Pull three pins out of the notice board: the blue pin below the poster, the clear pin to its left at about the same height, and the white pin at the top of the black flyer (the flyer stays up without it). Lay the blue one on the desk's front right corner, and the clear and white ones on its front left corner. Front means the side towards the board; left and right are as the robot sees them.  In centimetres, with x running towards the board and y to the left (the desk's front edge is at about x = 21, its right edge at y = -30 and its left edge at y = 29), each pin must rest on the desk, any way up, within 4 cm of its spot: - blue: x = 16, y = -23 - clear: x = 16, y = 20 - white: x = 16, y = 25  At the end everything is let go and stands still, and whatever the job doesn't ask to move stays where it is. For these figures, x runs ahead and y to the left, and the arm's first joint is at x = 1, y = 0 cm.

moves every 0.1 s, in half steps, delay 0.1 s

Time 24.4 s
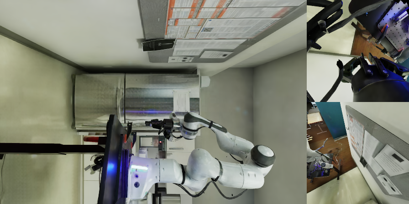C679 R726517120484598513403482514026e657368097

R531482599502506507500
R533486600502506507500
R533488603499506507500
R532492602499506507500
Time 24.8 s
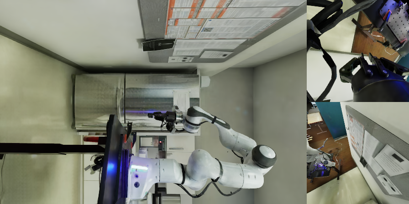C679 R730513133485598515403483515026e658368100

R532492605499506507500
R532492605501506506500
R530492603501506506500
R529492605501506506500
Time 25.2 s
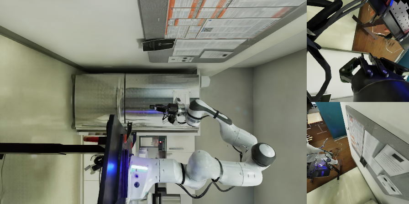C679 R734510147487598515403484517026e661368102

R528492606501506506500
R526492605501506506500
R526492605501508506500
R526492605499508507500
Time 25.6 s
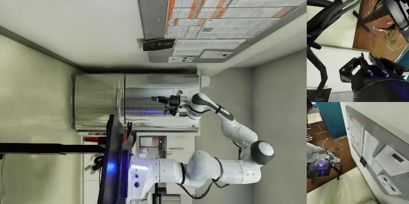C679 R737507161489598517403486518026e664369105

R528494604499508507500
R526494605501506506500
R528494604499506504500
R524496601499506504500
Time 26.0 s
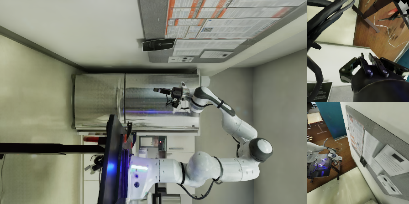C679 R740503175490598519403486520026e668371108

R523496603498506503500
R523496603498506503500
R523496603500506503500
R522496604500508503500
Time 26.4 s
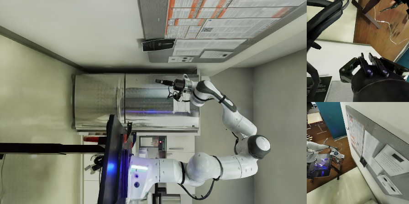C679 R743500189492597521403487522026e671372112

R525496604500508503500
R523498603500508503500
R524498605502508501500
R524500605502508501500
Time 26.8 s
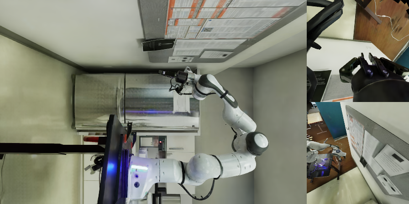C679 R744496203493597524404487525026e675374116

R524500605501508498500
R524500608501508498500
R525500610504508498500
R527500608504508498500
